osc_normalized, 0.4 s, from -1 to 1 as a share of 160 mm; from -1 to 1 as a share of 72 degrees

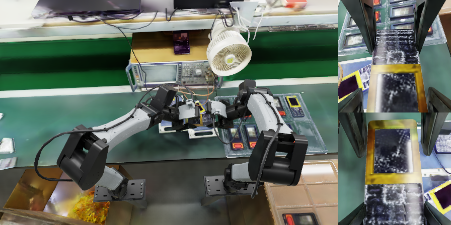R 239 -156 151, 13 69 -72, 99 -3 16, 54. L 240 -86 160, 10 -80 -59, -98 1 -18, 63. Camera -129 16 842, 51 -1 -86, -4 -100 -2

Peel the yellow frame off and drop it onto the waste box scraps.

[0.000, 0.000, 0.000, 0.000, 0.000, 0.000, 0.74, 0.003, -0.004, 0.003, -0.001, -0.001, 0.001, -0.20]
